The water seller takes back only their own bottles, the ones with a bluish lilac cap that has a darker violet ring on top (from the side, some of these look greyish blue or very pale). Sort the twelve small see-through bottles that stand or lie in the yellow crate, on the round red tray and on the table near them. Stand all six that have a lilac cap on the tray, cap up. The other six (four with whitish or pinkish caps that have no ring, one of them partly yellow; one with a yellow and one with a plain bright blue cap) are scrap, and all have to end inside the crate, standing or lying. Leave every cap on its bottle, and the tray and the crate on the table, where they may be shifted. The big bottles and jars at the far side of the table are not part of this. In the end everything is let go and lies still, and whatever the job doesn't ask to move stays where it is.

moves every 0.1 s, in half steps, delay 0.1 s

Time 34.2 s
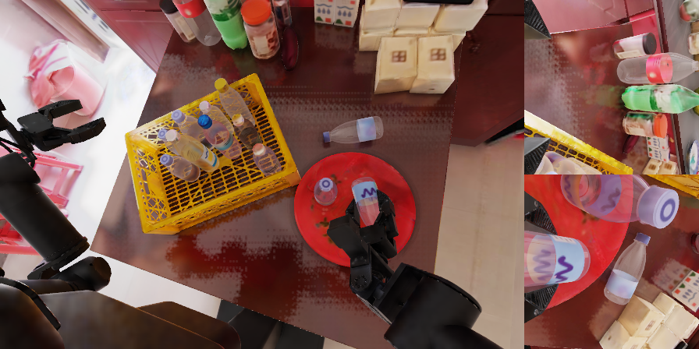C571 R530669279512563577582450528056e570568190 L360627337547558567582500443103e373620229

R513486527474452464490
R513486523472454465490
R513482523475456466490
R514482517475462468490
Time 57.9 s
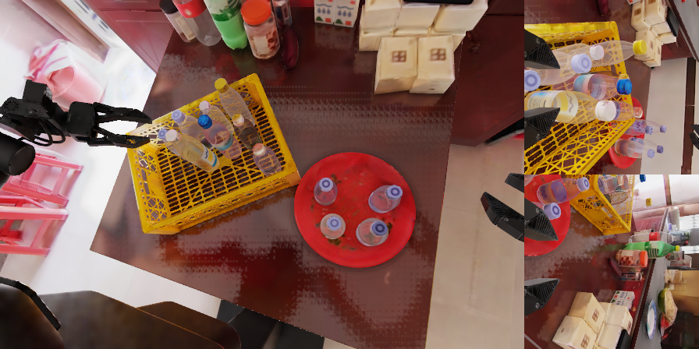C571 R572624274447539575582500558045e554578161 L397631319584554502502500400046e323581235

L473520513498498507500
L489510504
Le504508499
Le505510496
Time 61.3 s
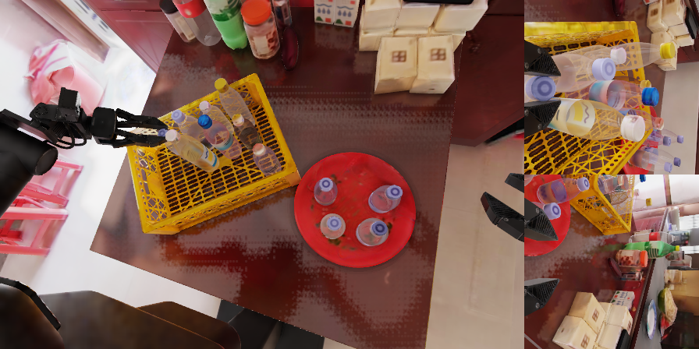C571 R572624274447539575582500558045e554578161 L401643322583556503504499400028e326585239

L498452501501502502490
L494440500497506505490
L491420505494514508490
L490410507490518509490
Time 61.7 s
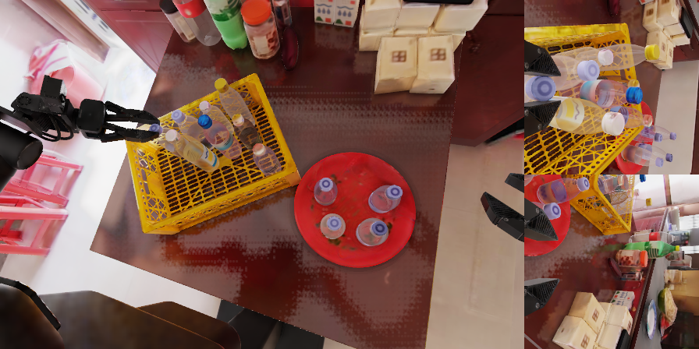C571 R572624274447539575582500558045e554578161 L400633321582558500502497400028e323580241

L502388518493520511490
L513374521497522509490e495438571
L528370516504520505490e500446561
L543368516508514500490
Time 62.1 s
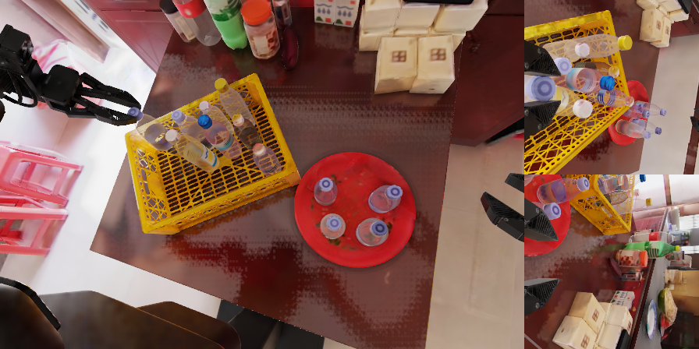C571 R572624274447539575582500558045e554578161 L401612323577562484488490401028e321569252

L547392510511508496490
L547414510513504496490
L566432503512504490490
L582436502515504487490e519522528
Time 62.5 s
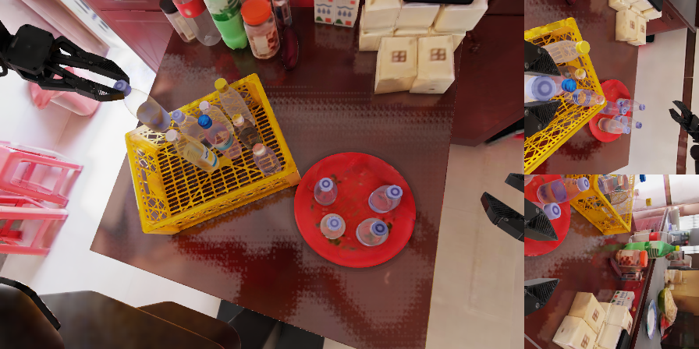C571 R572624274447539575582500558045e554578161 L411592325578560484483496401028e322563259

L604446497516504484490e532550536
L621452492516504483490
L621472485510506484490
L614488483508506487490
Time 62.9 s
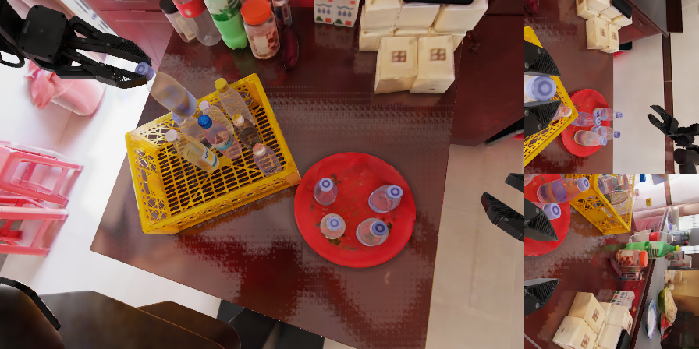C571 R572624274447539575582500558045e554578161 L432584324584553488482507402028e328570266

L615510479505504488490
L615524472501506491490
L620542469498506494490e578568534
L626550467499504496490e587570531
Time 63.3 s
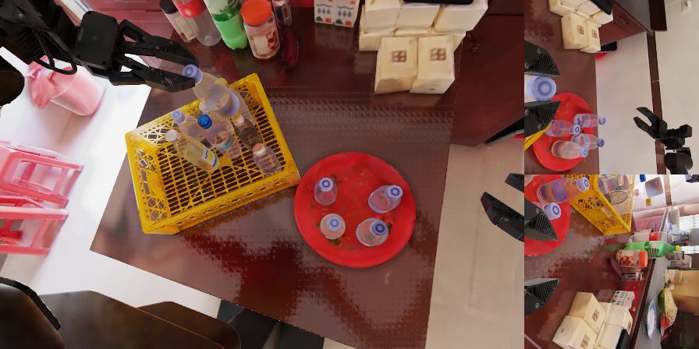C571 R572624274447539575582500558045e554578161 L454588321587548489481511402028e339581274

L629556458497504497490
L625560457
L620566456
L618570457496502501490
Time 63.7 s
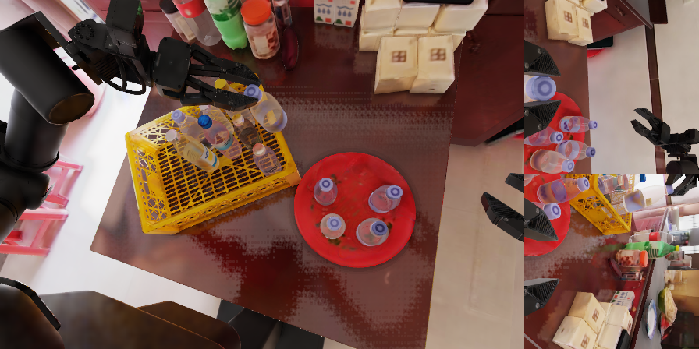C571 R572624274447539575582500558045e554578161 L479601315587547488481510402028e356593278

L613574454495502504490e594548500
L611574453495502504490e596546493
L610580445494500506490
L605588442492500509490
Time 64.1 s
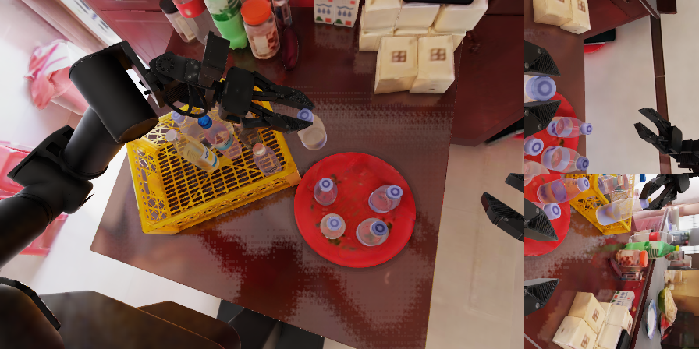C571 R572624274447539575582500558045e554578161 L501616308586549488482508402028e373602278

L599582440492500509490
L591580442494498508490
L573566446494500508490
L555560447492500509490
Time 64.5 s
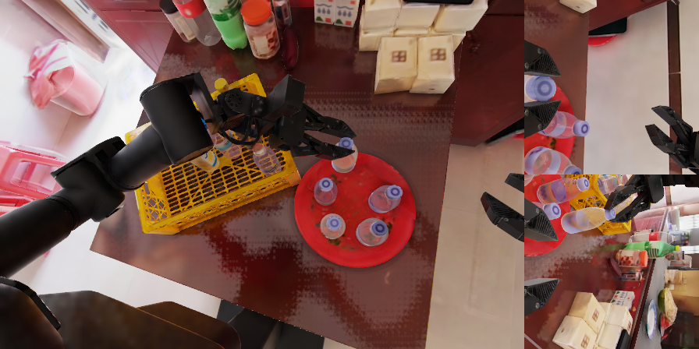C571 R572624274447539575582500558045e554578161 L519632297583554488483503401028e389607275

L535538466496500508490
L523526474
L512512490
L503506495
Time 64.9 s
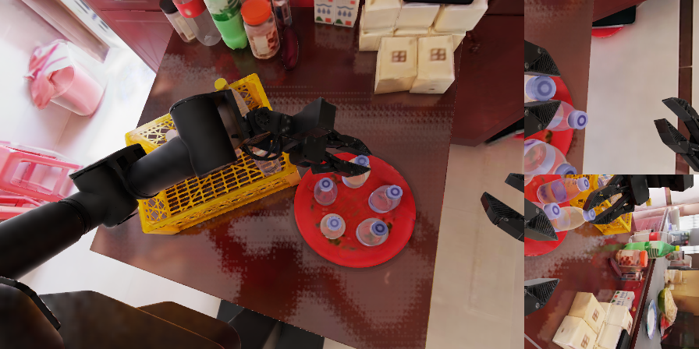C571 R572624274447539575582500558045e554578161 L526639291581557486483500401028e396608272

hold
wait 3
L500516500
L500528500
L497532499
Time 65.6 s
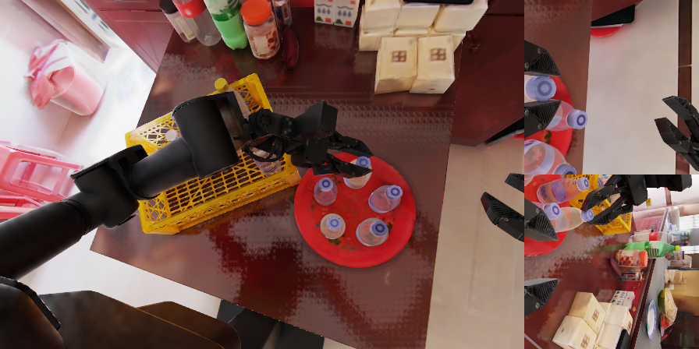C571 R572624274447539575582500558045e554578161 L527640291581556486483501401028e396608272

L497524499497500503490
L500514500
L502504499e497494509
Le495494510
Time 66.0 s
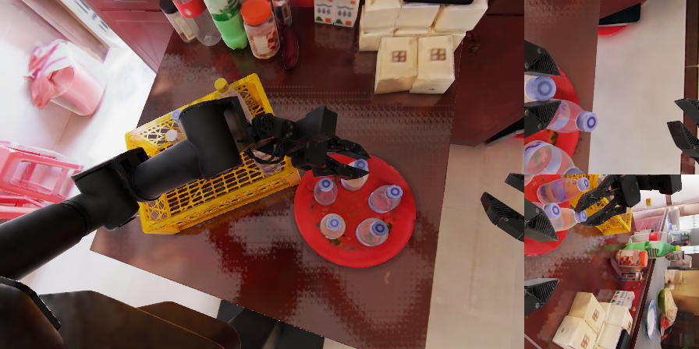C571 R572624274447539575582500558045e554578161 L526645291581557486483499401028e396609271

L499498504
L499500504
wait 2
L499498503502500499519
L497498503502500499519
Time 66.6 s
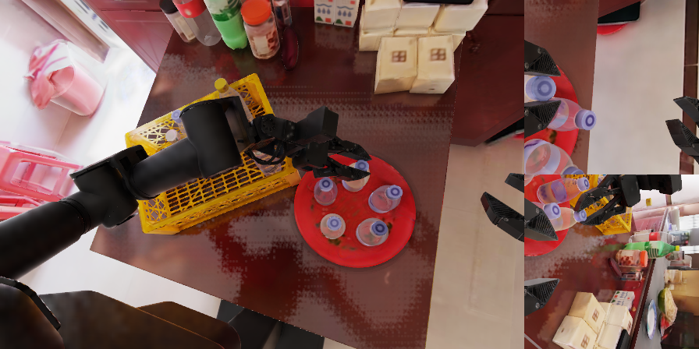C571 R572624274447539575582500558045e554578161 L527645291581557485483499401028e396608272

L489488504500500500517
L480480504500500500507
L459458511
L440442515e447484525
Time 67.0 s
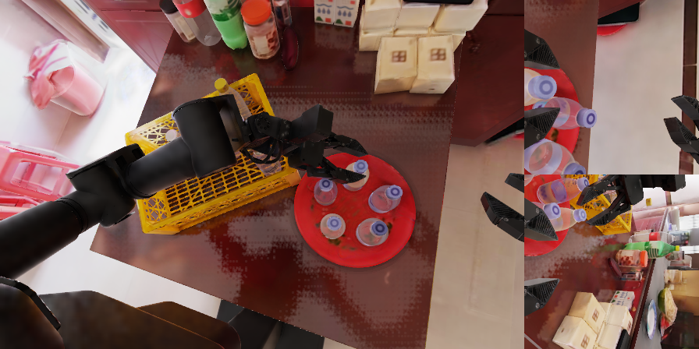C571 R572624274447539575582500558045e554578161 L523642291581557485483499402046e393608273

L412444534499504498500e420476527
L391454553501506497500
L376466566499506498500
L373468563499508498500
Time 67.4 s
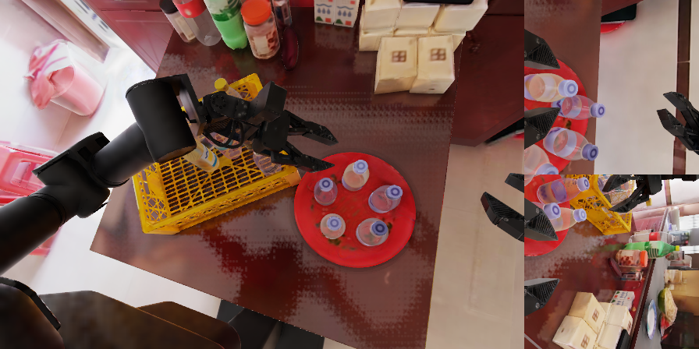C571 R572624274447539575582500558045e554578161 L506632296581555481478498402046e378603277

L372474565500508500500
L370474561500508500500
L369474562500506500500e422468485
L369476562501504502500e429470480
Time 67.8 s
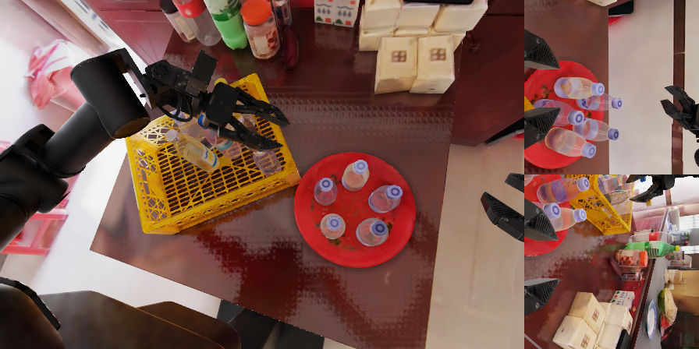C571 R572624274447539575582500558045e554578161 L481625307580554473470497405046e359595278

L371480555499504503500
L368478554499504503500
L371482555501502502500
L374486552501502502500
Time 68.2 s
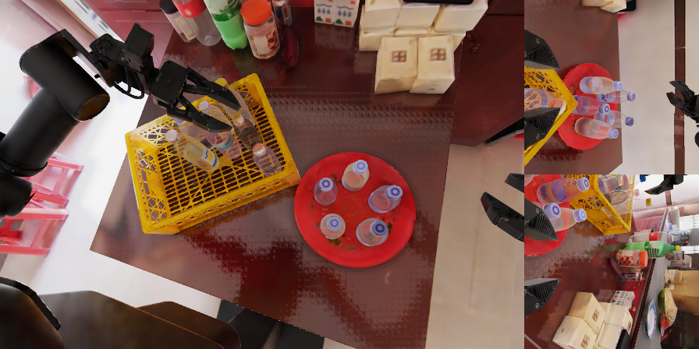C571 R572624274447539575582500558045e554578161 L455620317578554469465497406046e346589275

L378500546e466484479
L380508546501500502500e474492479
L382522539503500501500
L380528538
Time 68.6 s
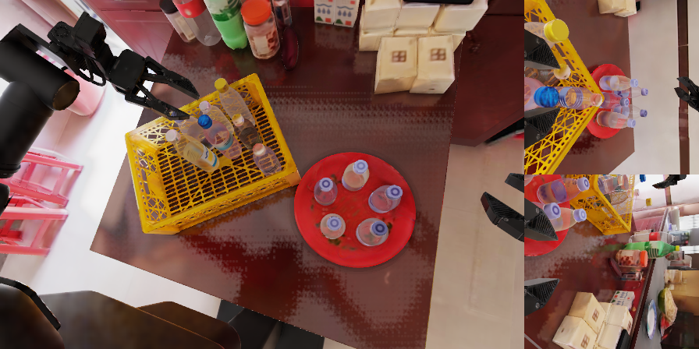C571 R572624274447539575582500558045e554578161 L431619325577554468462498407046e339584271

L396528528501498504500
L415524522
L443516513
L463512509501498502500
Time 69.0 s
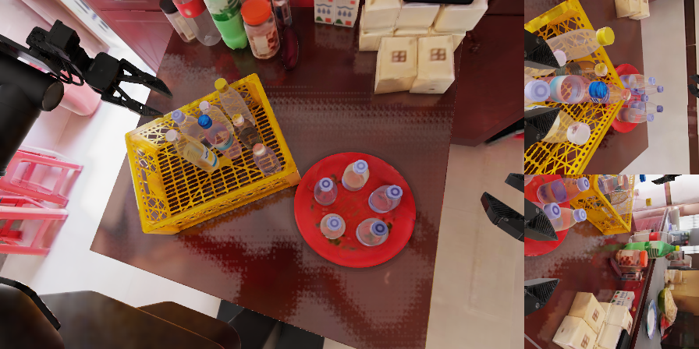C571 R572624274447539575582500558045e554578161 L412624330577556468462499407046e336582269

L484504503
L492502502
hold
hold
